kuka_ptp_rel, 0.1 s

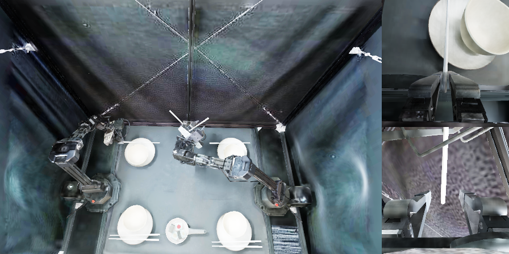R joints -17 45 -32 -77 104 133, 333 -60 203, 83 -54 -14, 54 72 43, 40. L joints 97 8 33 -31 67 105, 285 391 56, -17 -51 -84, -97 -7 24, 6. Camera -206 5 1248, 45 -1 -89, 2 -100 2

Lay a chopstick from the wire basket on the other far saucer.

R: PTP_REL {A1 0.00, A2 0.03, A3 -0.08, A4 -0.01, A5 0.01, A6 -0.06}
R: GRIP(40.2)
L: PTP_REL {A1 0.04, A2 -0.02, A3 0.07, A4 -0.02, A5 0.01, A6 0.05}
L: GRIP(0.0)
